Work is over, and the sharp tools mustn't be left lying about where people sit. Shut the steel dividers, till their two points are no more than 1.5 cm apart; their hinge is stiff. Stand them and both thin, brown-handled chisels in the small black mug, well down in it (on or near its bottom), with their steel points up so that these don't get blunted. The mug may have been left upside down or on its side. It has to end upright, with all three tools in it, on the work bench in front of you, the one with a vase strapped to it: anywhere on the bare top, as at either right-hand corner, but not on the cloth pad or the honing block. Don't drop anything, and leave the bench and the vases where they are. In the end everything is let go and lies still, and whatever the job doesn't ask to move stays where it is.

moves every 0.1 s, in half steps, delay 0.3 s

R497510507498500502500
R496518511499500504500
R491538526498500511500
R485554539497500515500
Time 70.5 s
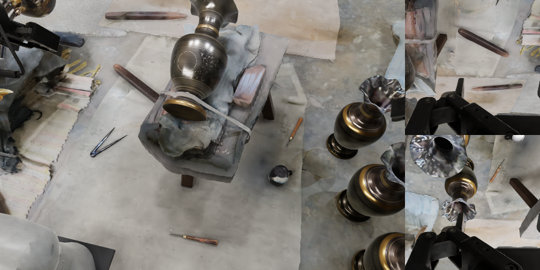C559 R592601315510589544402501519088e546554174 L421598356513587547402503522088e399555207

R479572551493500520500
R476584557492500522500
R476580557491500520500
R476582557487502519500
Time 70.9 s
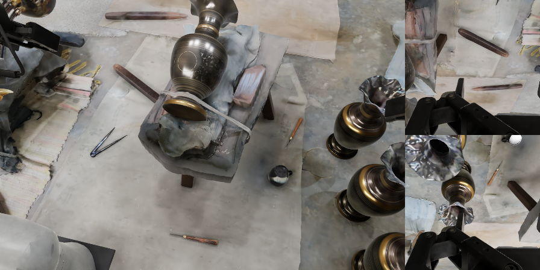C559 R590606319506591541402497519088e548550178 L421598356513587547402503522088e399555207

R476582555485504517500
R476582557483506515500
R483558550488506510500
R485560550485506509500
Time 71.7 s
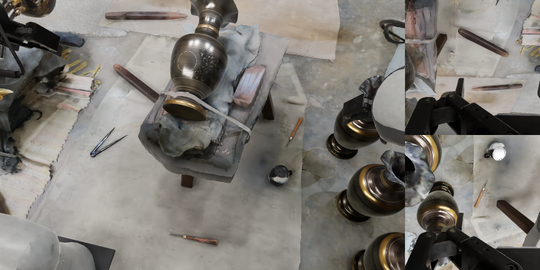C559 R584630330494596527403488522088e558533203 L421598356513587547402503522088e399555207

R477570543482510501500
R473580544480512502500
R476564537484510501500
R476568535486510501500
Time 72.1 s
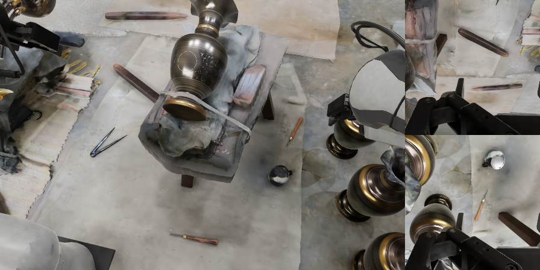C559 R581640335493598517404489527088e561529217 L421598356513587547402503522088e399555207

R476574533486512499500
R473582531486512499500
R478568526487510498500
R480572524491510498500
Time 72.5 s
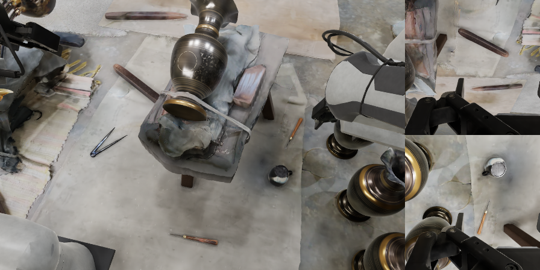C559 R577652338494600507406492533088e562528233 L421598356513587547402503522088e399555207

R479576520493512495500
R477586517493512495500
R480568514495510495500
R480572512495510495500
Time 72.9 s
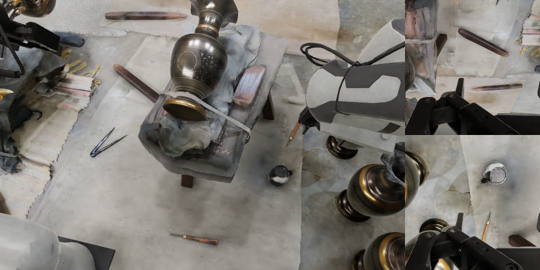C559 R575662340494600502407494537088e562528244 L421598356513587547402503522088e399555207

R480576512497510494500
R475586509499510494500
R479570508499508496500
R478574504499510496500
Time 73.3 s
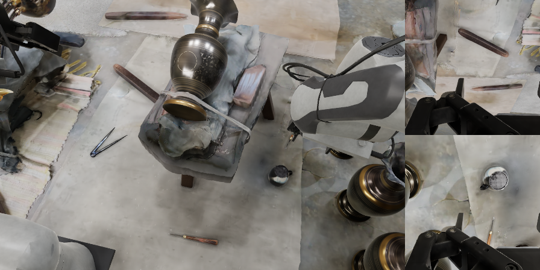C559 R571673341496600499409497542088e563530254 L421598356513587547402503522088e399555207

R480572504502510498500
R480570504502510498500
R482556501502506498500
R484550501502506498500
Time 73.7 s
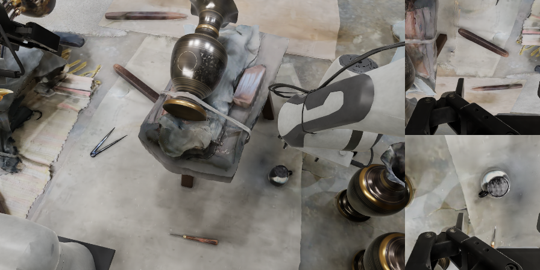C559 R568684341498600498411499546088e563534264 L421598356513587547402503522088e399555207

R486540503504506497500
R489536504504506497500
R490530502
R492526501
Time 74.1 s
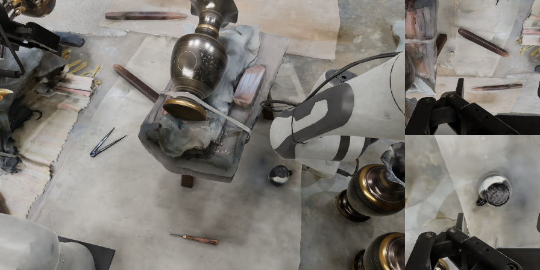C559 R566693340498600498413499549088e563537271 L421598356513587547402503522088e399555207

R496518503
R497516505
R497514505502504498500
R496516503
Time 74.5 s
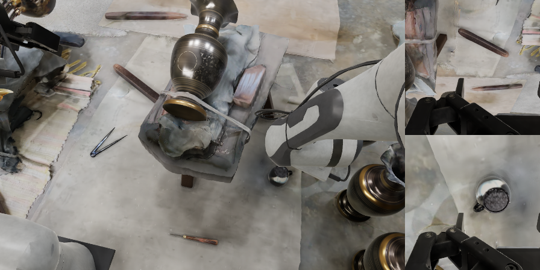C559 R564697340498600499413499550088e563539275 L421598356513587547402503522088e399555207

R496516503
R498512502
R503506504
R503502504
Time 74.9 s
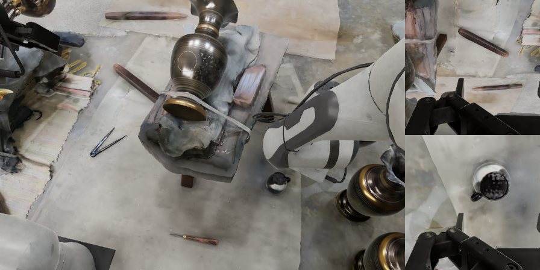C559 R563700340498600499414499551088e562540277 L421598356513587547402503522088e399555207

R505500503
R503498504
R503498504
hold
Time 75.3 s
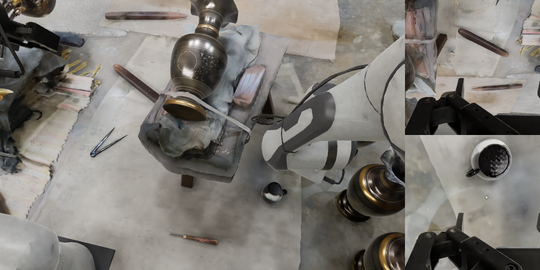C559 R563700340498600498414499551088e562541278 L421598356513587547402503522088e399555207

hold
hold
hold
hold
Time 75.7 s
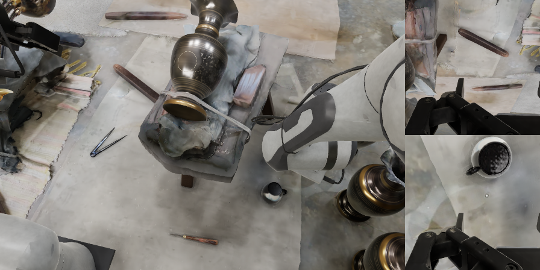C559 R563700340499600499414500551088e562541278 L421598356513587547402503522088e399555207

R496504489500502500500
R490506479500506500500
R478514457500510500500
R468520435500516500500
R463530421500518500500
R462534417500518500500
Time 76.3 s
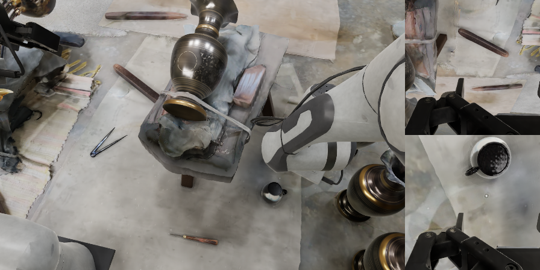C559 R562701339499600500416500554088e561541278 L421598356513587547402503522088e399555207

R471546432500516500500
R480554449500512500500
R492544469500510500500
R499546482500506500500
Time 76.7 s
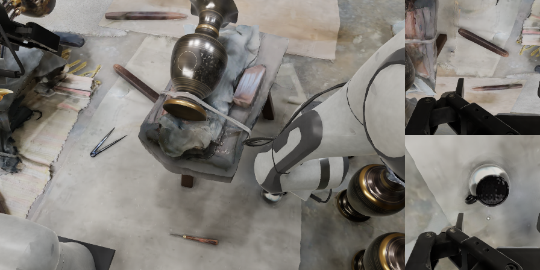C559 R557706329500600500420500560088e558542280 L421598356513587547402503522088e399555207

R502542491
R504540497
R502536502
R503534504
